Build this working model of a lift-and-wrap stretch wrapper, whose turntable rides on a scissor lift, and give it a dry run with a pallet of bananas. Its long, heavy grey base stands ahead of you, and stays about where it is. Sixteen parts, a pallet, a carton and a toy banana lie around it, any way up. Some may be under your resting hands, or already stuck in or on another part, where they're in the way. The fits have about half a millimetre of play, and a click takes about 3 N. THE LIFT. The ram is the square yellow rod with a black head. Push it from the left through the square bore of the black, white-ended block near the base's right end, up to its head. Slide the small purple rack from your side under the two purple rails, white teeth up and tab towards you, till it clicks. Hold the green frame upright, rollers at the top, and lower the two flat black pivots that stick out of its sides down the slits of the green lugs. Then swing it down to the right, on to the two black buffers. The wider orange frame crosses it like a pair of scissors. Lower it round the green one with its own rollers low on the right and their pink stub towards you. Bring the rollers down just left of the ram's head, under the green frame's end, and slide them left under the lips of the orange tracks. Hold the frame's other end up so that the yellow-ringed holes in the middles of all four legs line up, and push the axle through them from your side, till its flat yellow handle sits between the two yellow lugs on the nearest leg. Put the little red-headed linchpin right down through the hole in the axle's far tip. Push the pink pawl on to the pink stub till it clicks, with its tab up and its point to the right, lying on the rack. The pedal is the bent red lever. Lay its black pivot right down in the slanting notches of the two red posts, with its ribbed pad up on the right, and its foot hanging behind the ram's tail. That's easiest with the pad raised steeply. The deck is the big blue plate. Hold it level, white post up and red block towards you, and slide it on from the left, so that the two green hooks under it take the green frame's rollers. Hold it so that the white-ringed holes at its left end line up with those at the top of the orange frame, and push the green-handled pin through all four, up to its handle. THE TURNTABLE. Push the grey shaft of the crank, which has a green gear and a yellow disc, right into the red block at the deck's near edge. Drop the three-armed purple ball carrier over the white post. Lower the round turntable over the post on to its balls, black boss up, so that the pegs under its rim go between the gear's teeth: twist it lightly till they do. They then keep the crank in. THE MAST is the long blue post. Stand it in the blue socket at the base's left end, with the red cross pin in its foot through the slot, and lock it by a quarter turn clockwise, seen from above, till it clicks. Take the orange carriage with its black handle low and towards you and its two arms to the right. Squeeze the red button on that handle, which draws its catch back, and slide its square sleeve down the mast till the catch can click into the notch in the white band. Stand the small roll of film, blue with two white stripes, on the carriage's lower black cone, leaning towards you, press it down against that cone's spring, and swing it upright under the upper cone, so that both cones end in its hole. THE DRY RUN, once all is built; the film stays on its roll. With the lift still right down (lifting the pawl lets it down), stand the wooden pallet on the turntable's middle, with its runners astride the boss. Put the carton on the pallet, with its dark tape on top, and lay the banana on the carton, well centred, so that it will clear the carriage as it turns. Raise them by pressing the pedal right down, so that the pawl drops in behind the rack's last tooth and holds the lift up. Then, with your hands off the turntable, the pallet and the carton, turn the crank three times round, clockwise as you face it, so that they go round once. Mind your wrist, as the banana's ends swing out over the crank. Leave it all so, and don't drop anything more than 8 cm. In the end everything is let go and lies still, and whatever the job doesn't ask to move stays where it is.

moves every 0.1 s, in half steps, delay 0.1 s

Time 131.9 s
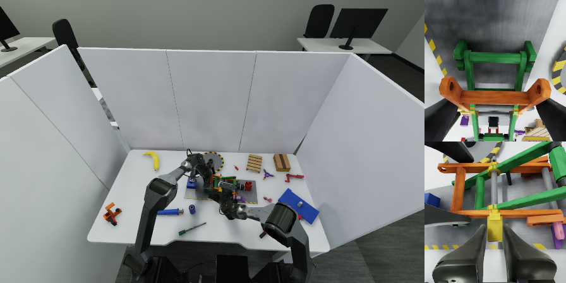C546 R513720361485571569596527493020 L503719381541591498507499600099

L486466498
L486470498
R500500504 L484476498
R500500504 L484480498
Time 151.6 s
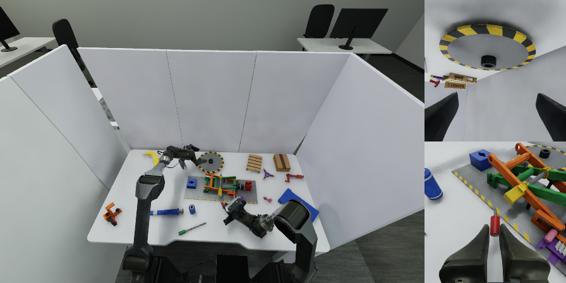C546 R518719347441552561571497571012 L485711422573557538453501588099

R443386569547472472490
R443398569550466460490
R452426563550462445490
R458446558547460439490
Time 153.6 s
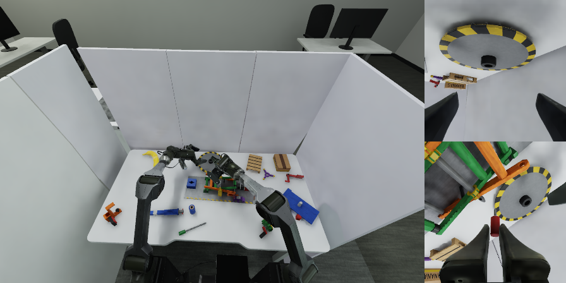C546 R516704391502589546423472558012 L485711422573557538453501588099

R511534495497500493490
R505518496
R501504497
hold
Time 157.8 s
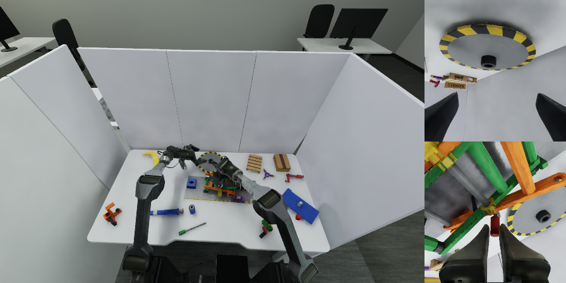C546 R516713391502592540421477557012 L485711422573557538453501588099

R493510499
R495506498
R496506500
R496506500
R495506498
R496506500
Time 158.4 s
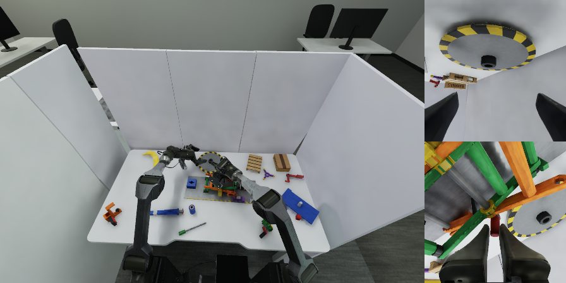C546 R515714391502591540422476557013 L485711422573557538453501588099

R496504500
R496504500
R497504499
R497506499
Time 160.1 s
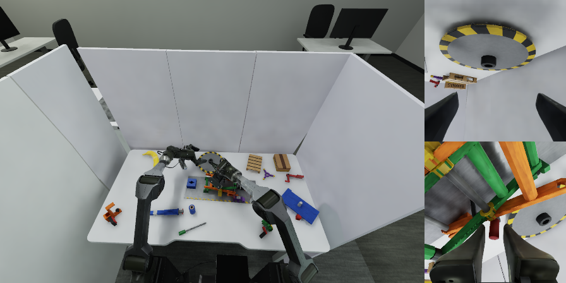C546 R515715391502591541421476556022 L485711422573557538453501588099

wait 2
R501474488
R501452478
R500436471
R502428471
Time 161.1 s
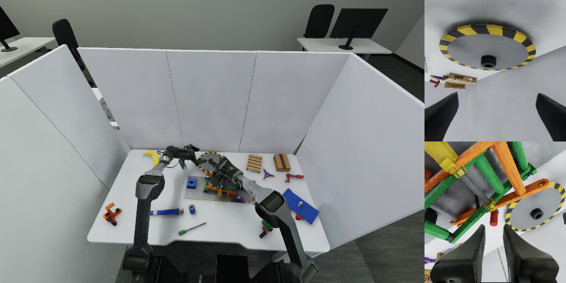C546 R514706387502591541421476557022 L485711422573557538453501588099

R504488498
R504490498
R502492499
R502496499
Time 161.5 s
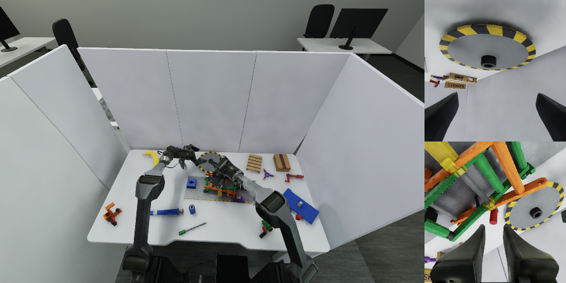C546 R514705387502591541421476557022 L485711422573557538453501588099

hold
hold
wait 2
R517496503500514509500
R534492507499528518500
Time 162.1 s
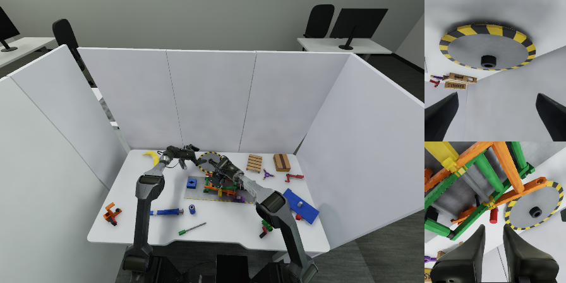C546 R515705386502591541422476557022 L485711422573557538453501588099

R552484509498548529500
R566478514497564538500
R569476513498572545504
R570476510499576547500
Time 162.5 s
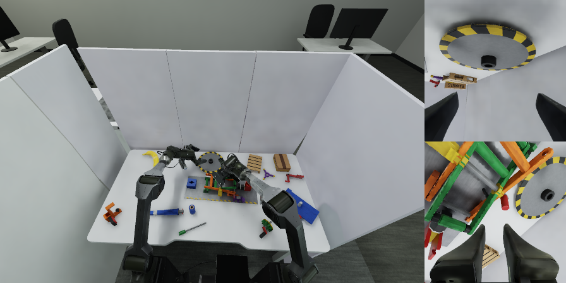C546 R525702386499593538448467579023 L485711422573557538453501588099

R567478507500576548505
R566478506501576546500
R565478504501576546500
R566478501501576546500
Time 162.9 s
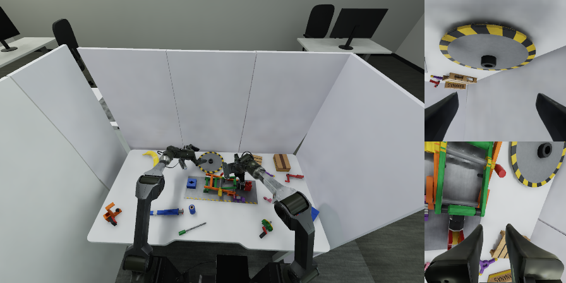C546 R536699386494592538487462591028 L485711422573557538453501588099

R566480497499576547500
R566482495499576547500
R566490490498578545500
R566496486497578543500
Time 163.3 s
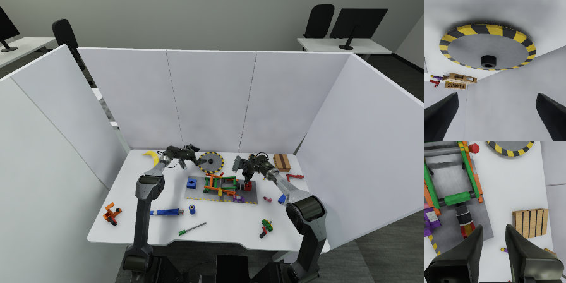C546 R550696383489591540540468586028 L485711422573557538453501588099

R567506479495578542500
R567512474492578541500
R565520469492580541500
R565526464491580539500
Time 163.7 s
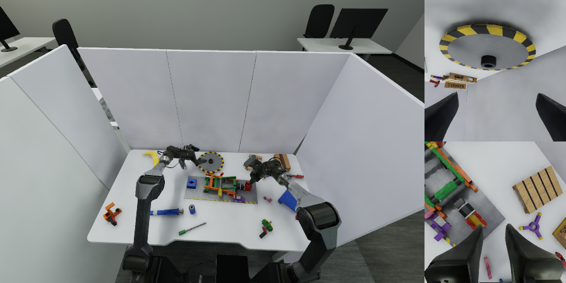C546 R560698378488591539574482565028 L485711422573557538453501588099

R561530460490580537500
R560530458490580535500
R558530454490580535500
R558528452491580535500
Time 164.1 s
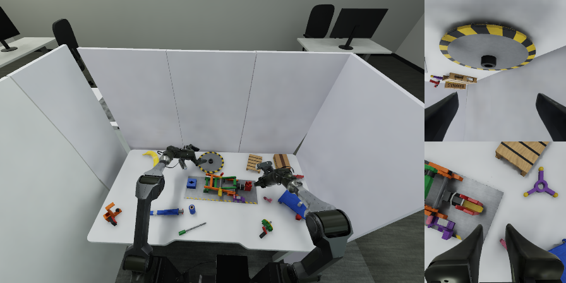C546 R570704369488592537596502526028 L485711422573557538453501588099

R554528450491582535500
R551528449492582532500
R547528448492582530500
R545528449493580529500
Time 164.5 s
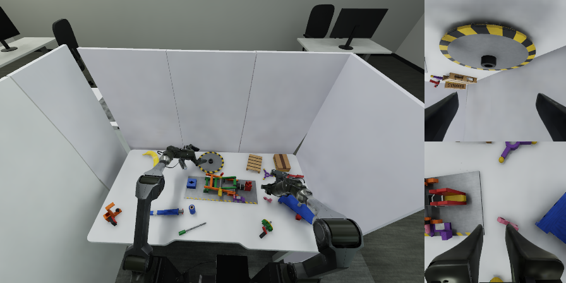C546 R579709356488593535595522476028 L485711422573557538453501588099

R537522460495564524500
R529516472497550517500
R517508490500530509500
R511502500502516504500
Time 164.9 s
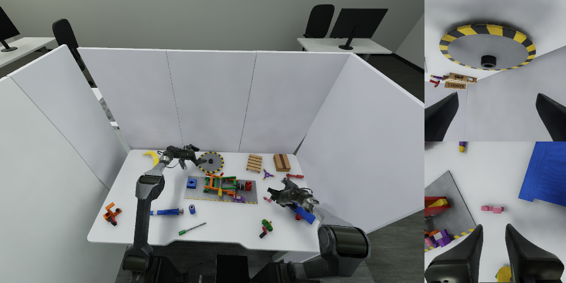C546 R583713349488593534580529447028 L485711422573557538453501588099

R507500506504508500500
R506500508
R506500508
R506500508
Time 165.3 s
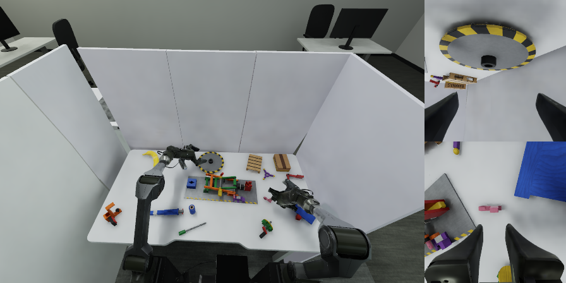C546 R584713349489593535578530446028 L485711422573557538453501588099

R505500506
R503500503
hold
hold
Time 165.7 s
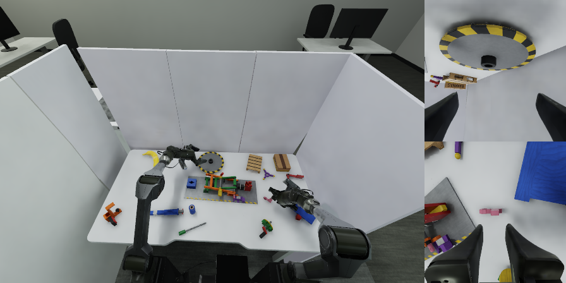C546 R584712350489592537578531445028 L485711422573557538453501588099

hold
R497524508
R494542516502500499500
R492544517
R491544515501500497500
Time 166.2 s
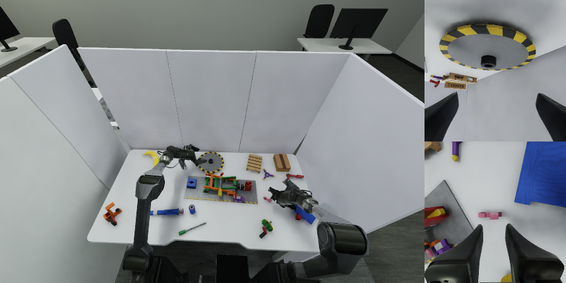C546 R584717352490592538577531444028 L485711422573557538453501588099

R490538513
R491536510
R493530508
R493526508
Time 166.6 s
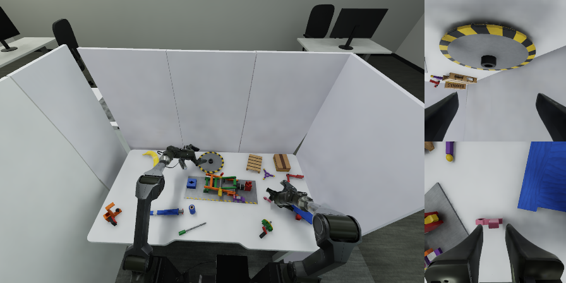C546 R584721354491592539577531444028 L485711422573557538453501588099

R492524506
R492522506
R493522508
R493520508
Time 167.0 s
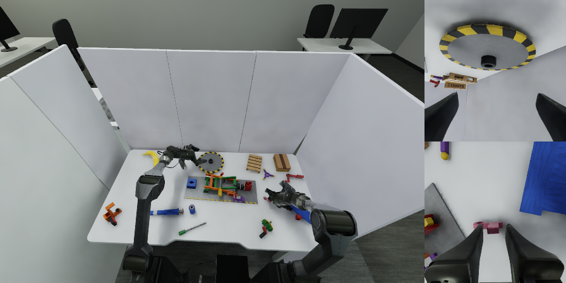C546 R584725355491592538576531443028 L485711422573557538453501588099

R494514505
R494508505
R495504502500496500479
R495502502500496500479
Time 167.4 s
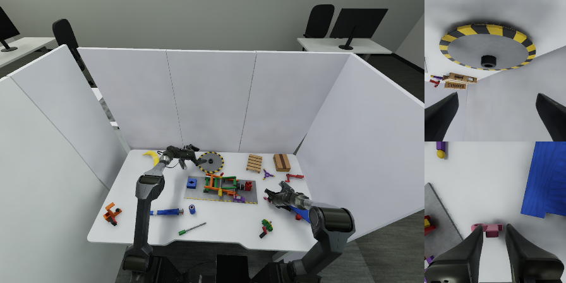C546 R583726355491592538576531443022 L485711422573557538453501588099

R495502502500496500490
R495504502500498500493
R496502502500498500493
R496502502500498500493
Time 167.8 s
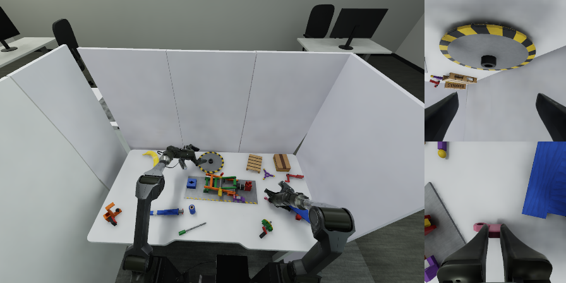C546 R583726355491592539577531444015 L485711422573557538453501588099

hold
hold
hold
hold
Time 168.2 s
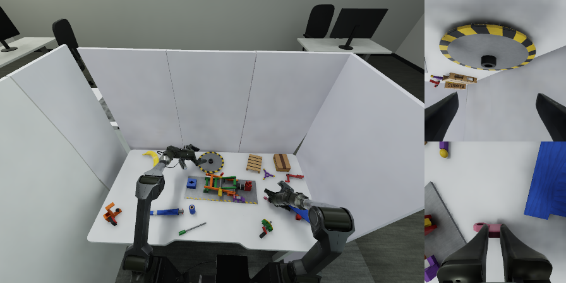C546 R583726356491592539577531445015 L485711422573557538453501588099

hold
R498478496
R500454496
R499430478503500501490
R499412468508498499490
R482414436512492497490
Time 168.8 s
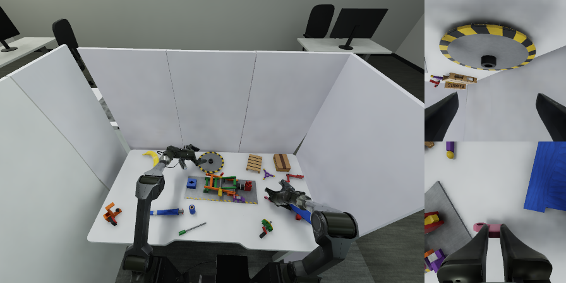C546 R582720354490592539577532444015 L485711422573557538453501588099

R465422408514486496490
R426452413500468491490
R393478432487452486490
R374494449479442472490
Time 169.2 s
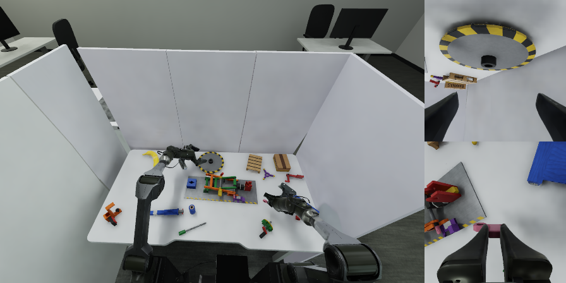C546 R573709343487590541584532456015 L485711422573557538453501588099

R371496457479440463490
R378504487486448458490
R383510513492458458490
R404526550496476471490
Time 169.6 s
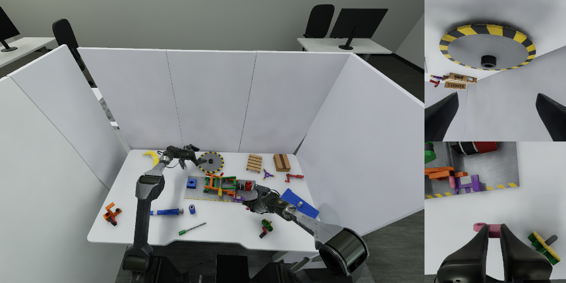C546 R550710338492596527598512485015 L485711422573557538453501588099

R423540574496492482490
R459552569498500490490
R484558553499504494490
R502536543
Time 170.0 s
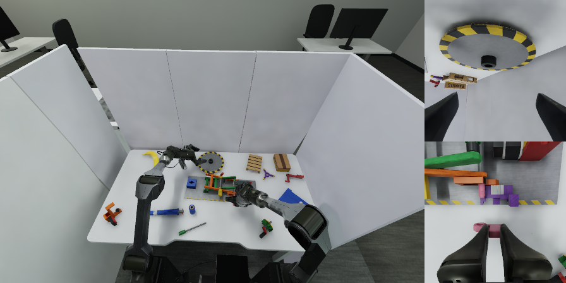C546 R537718347500597524600502493015 L485711422573557538453501588099

R506514548
R506496539
R507490525
R506492513
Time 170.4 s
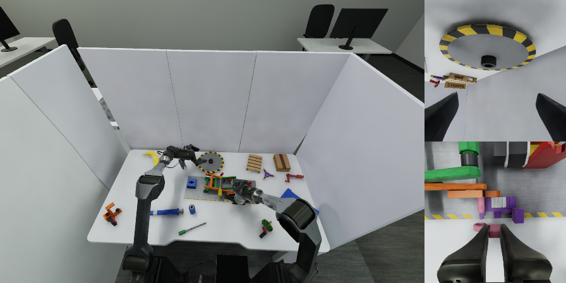C546 R537722352501597523600501491015 L485711422573557538453501588099

R507492510
R507492510
R507492510
R506492508
R503492507
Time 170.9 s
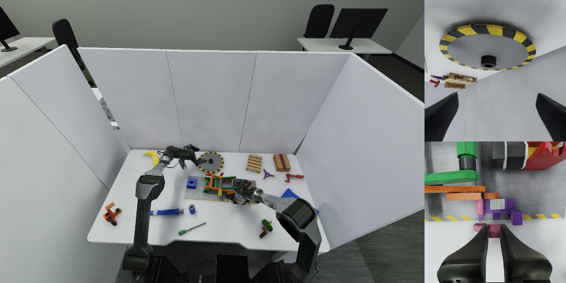C546 R537722353502597523600501491015 L485711422573557538453501588099

R500494504
R499494503
R499494503
R499496503
R499496503
R499496503
R499496503
R499496503
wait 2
R501494502
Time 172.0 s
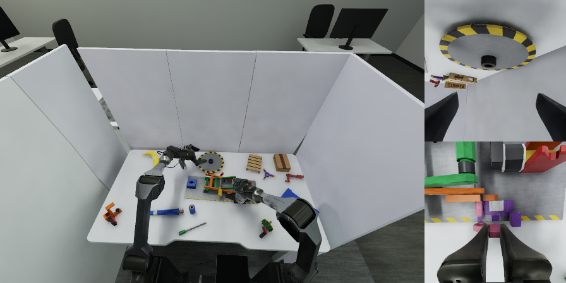C546 R538722353502597524600501491014 L485711422573557538453501588099

R502496499
R503500497
R504504494
R503506492
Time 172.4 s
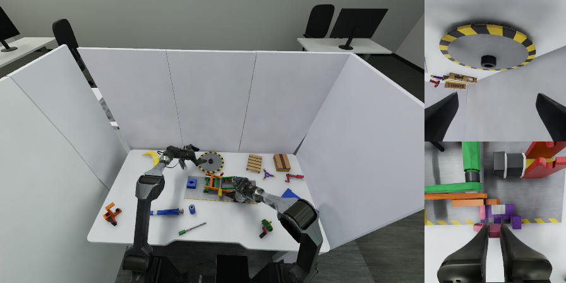C546 R537720355500597526600502491014 L485711422573557538453501588099

R505508491
R505508491
R505508491
R503506492
R504506494
R502506495
R502506495
R502504495
R502504495
R501504497
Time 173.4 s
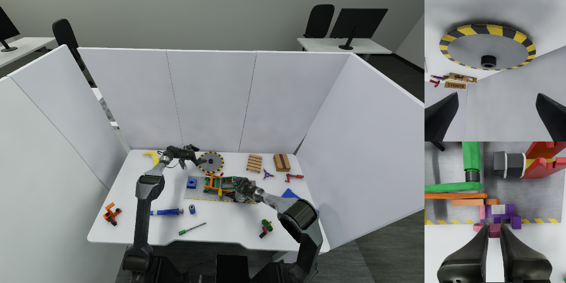C546 R537720355501597526600502492014 L485711422573557538453501588099

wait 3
R500504500
R501504502
R501504502
hold
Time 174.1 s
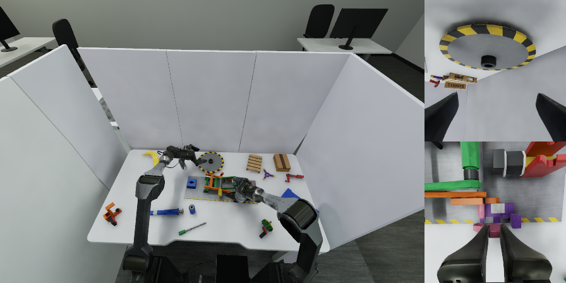C546 R537721354501597525600501491014 L485711422573557538453501588099

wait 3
R500500504
R500500511
R499500513
R499496518
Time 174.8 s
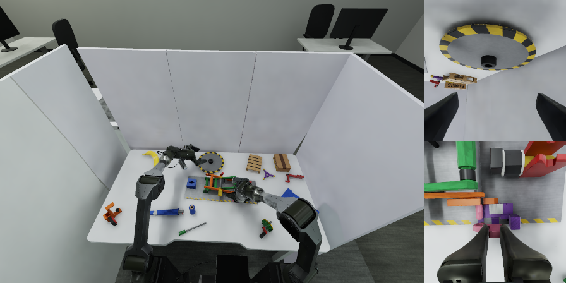C546 R538721355501597525600501491015 L485711422573557538453501588099

R497494519
R497494519
R497496519
R497496519
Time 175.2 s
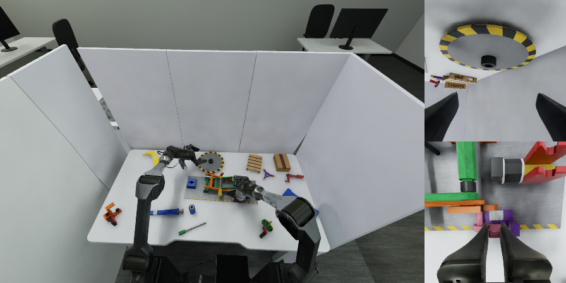C546 R538721357501597525600501492015 L485711422573557538453501588099

R497494519
R497494519
R498494521
R501496522
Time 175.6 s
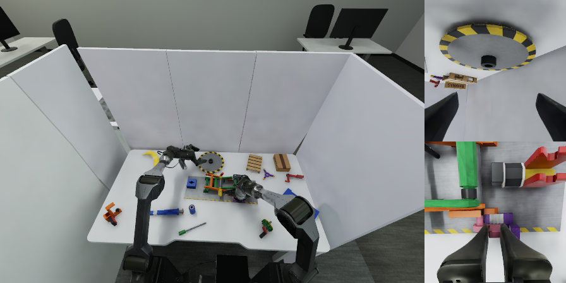C546 R538721359502597524600500492015 L485711422573557538453501588099

R500496524
R499496522
R499496522
R500496520
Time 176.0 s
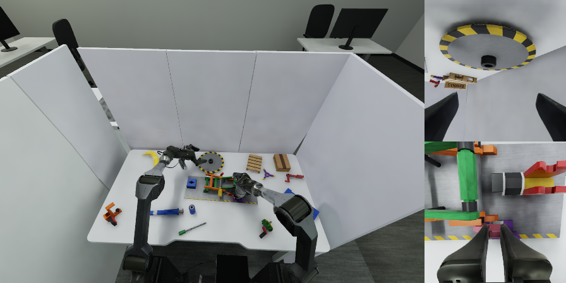C546 R539721361502597524600501491015 L485711422573557538453501588099

R498494516
R500494515
R499496513
R499494513
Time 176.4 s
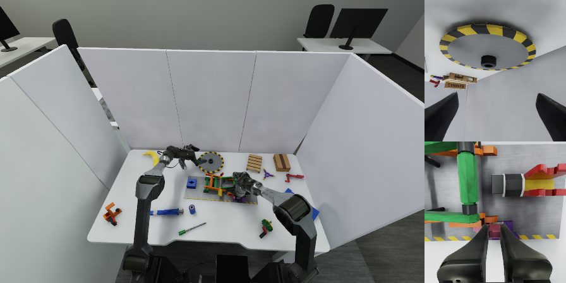C546 R539721362502597523600500492015 L485711422573557538453501588099

R499494513
R498494516
R499496513
R499496513
R499496512
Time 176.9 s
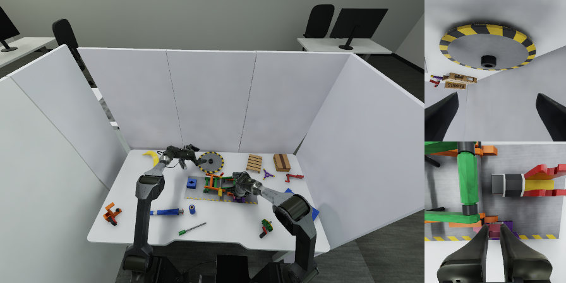C546 R539721362502597522600500492015 L485711422573557538453501588099

R499496512
R499496512503500503514
R499496512503500503510
R499496512503500503506
R497500497
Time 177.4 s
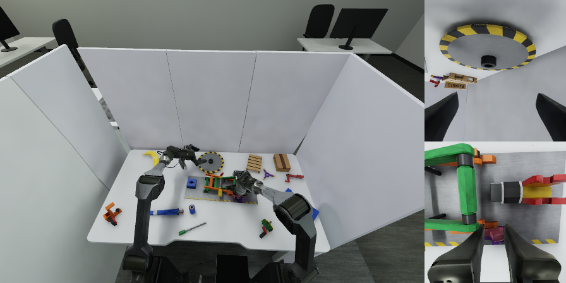C546 R539721364501597525600502490024 L485711422573557538453501588099

R496502491
R498502490
R495478485
R494452476
R495436474
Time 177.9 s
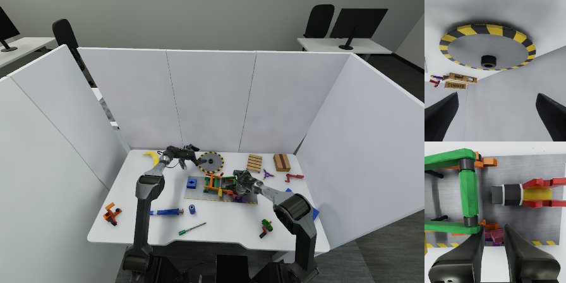C546 R539720364500597525600502491024 L485711422573557538453501588099

R498428477
R497450484
R497472488
R499486492
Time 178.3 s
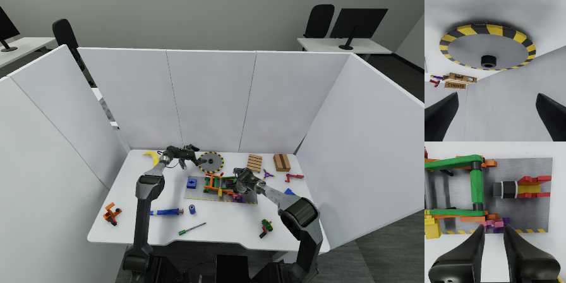C546 R538712362501597525600501491024 L485711422573557538453501588099

R498490495
R498490495
R497490497
R497494497
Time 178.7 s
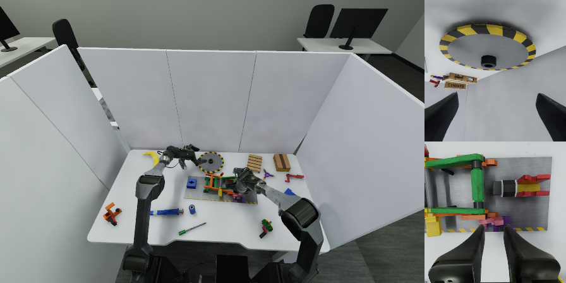C546 R538711362501597525600501491024 L485711422573557538453501588099

hold
hold
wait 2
R508514499501500508500
R514526496504500518500
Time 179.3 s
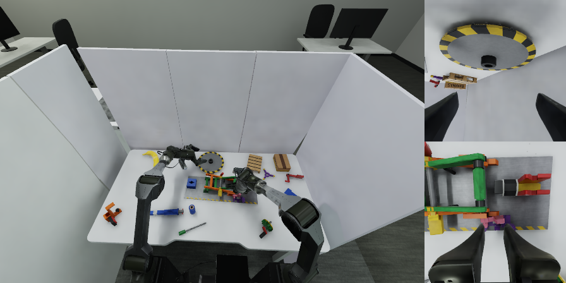C546 R538710361500597525600502492024 L485711422573557538453501588099

R515538495504500524500
R513542499505502526500
R508532503506502519500
R503526507506502513500
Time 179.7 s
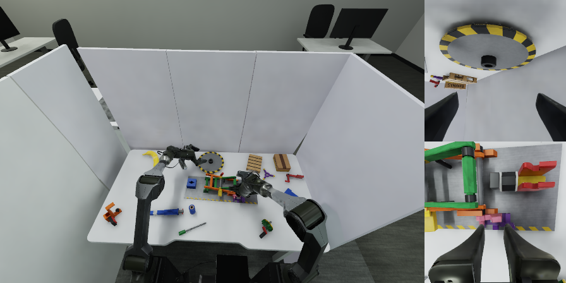C546 R540716359490596525599513492024 L485711422573557538453501588099

R501522508505502506500
R501522508
R502520505
R504524505
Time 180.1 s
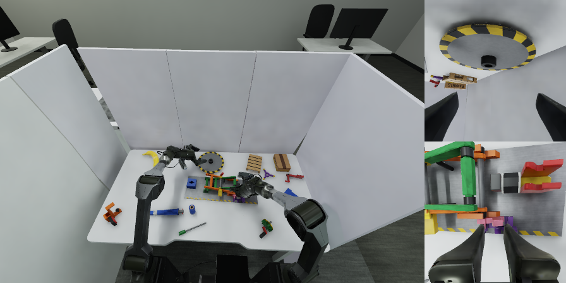C546 R540717360486595528598517492024 L485711422573557538453501588099

R504528505
R504532505
R504530505
R506524504
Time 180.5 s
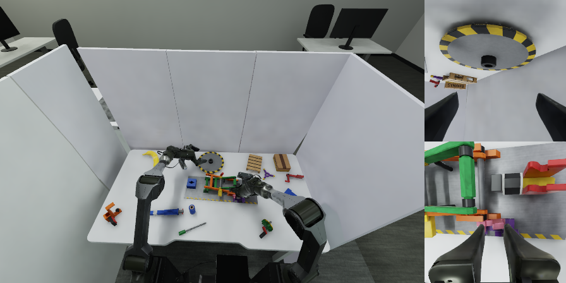C546 R539719361486595528598517492024 L485711422573557538453501588099

R505520502
R507516501498502501483
R507516501498500501483
R504516500498500501493
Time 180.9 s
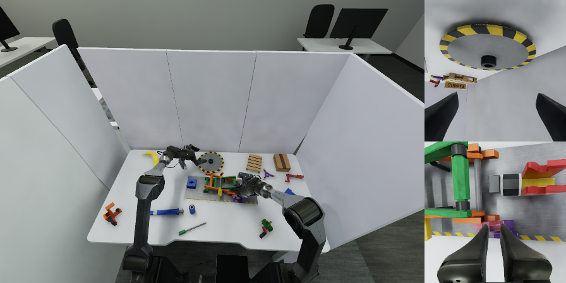C546 R540720361485595528598517492011 L485711422573557538453501588099

R502518499
R504518498
R504516498
R504516498
R505516498
R504516498
R504516498
R504516498
R504516498
R504516498
R504516498
R505516498
R502516495
R501516493
R500516491
R502516490
R502516490
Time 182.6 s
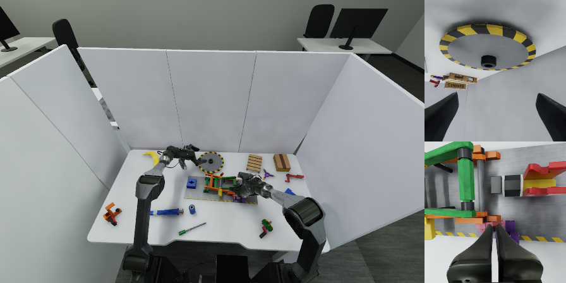C546 R539720361485595528598518492004 L485711422573557538453501588099

R502516490
R502516490
R502516490
R502516490
R502518490
R502516490
R502516490
R502516490497500499510
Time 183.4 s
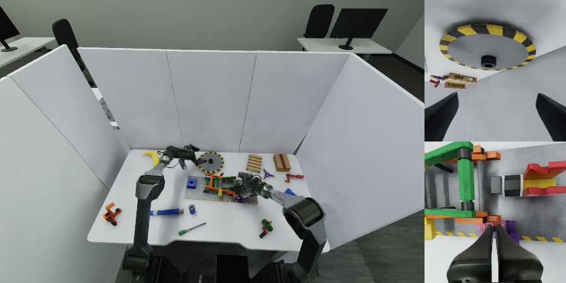C546 R539720361484594529598519492004 L485711422573557538453501588099

R502516490497500499510
R504518489497500497506
R508518488
R509518490495500498500
